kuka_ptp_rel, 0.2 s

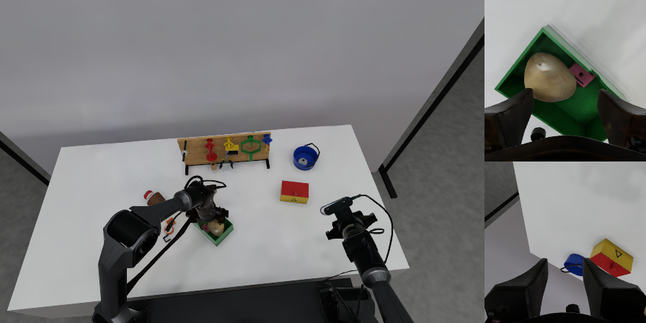R joints -9 55 -22 -28 28 -3, 223 -364 215, 59 -27 -76, -16 89 -44, 39. L joints -39 121 -75 4 47 -35, 311 75 81, 3 0 -100, 10 100 0, 67. Camera -89 -33 1042, 56 -3 -83, -8 -100 -2

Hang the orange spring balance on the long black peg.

R: GRIP(39.5)
L: PTP_REL {A1 6.79, A2 -4.24, A3 6.75, A4 -0.05, A5 -3.13, A6 8.27}
L: GRIP(59.5)
